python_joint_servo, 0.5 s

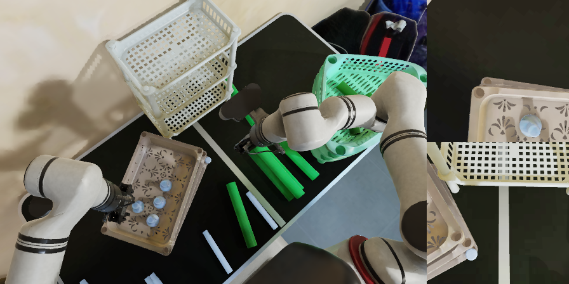R joints 41 80 -107 -118 -121 -105 240, 328 -220 179, 27 1 -96, 4 -100 1, 33. L joints -78 -87 119 62 103 99 -268, 384 116 201, 0 1 -100, 62 -79 0, 33. Camera 190 5 908, 25 -21 -95, -64 -77 0
right.servo_j([0.716, 1.388, -1.876, -2.057, -2.111, -1.824, 4.192])
right.gripper.move(0.033)
left.servo_j([-1.361, -1.526, 2.084, 1.083, 1.802, 1.734, -4.683])
left.gripper.move(0.033)

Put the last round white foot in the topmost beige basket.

left.servo_j([-1.359, -1.517, 2.080, 1.097, 1.796, 1.743, -4.689])
